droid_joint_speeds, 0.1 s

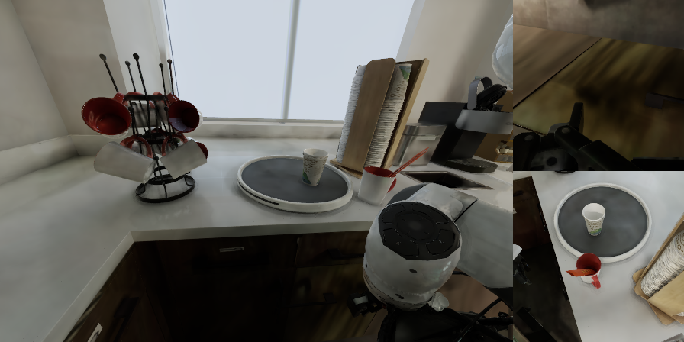R joints 20 20 7 -154 -56 149 107, 285 110 -117, 0 -43 -90, 44 81 -39, 88. Camera 271 494 326, 74 -53 -41, -57 -82 3

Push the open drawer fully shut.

done
